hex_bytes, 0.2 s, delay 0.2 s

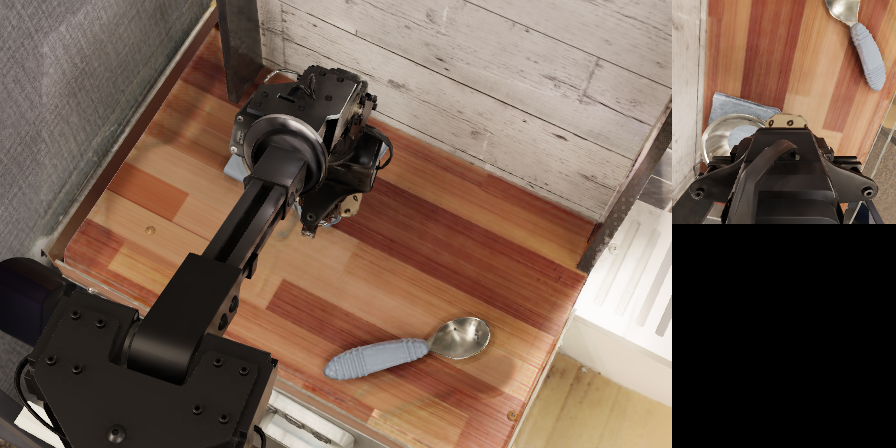R -6 780 342, 0 100 3, -28 3 -96, 23. Camera 864, 0 93 37, 100 0 0

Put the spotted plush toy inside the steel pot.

7756DF86C8027FE6A0FFF
